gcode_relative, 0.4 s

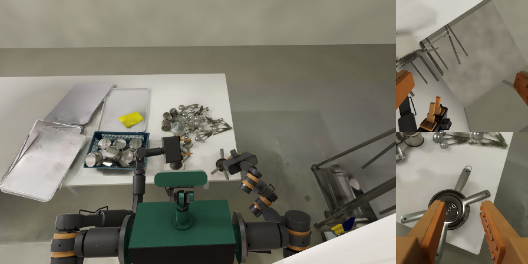R 417 -245 193, 66 18 -73, 35 -93 10, 24. L 532 -25 126, 27 -94 -21, 83 11 55, 72. Camera -163 -27 1265, 57 -4 -82, -4 -100 2

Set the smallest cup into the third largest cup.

M2
